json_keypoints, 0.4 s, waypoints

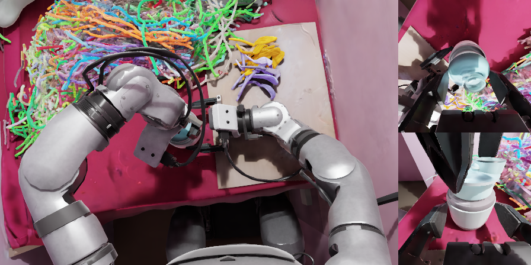R 264 58 47, 3 98 -19, 100 -3 0, 79. L 267 75 97, 1 2 -100, 60 80 2, 68. Camera 156 -17 718, 14 8 -99, -10 -99 -10
{"right": {"points": [260.1, -59.8, 69.6, 214.2, 59.4, 46.8, 313.1, 56.4, 46.5]}, "left": {"points": [265.7, 72.4, 216.5, 292.8, 109.7, 97.4, 240.4, 39.3, 95.7]}}

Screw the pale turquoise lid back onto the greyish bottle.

{"right": {"points": [260.0, -59.7, 69.6, 213.5, 59.4, 46.7, 313.2, 56.5, 46.5]}, "left": {"points": [265.6, 72.7, 216.5, 295.9, 114.1, 97.0, 236.3, 34.0, 95.9]}}
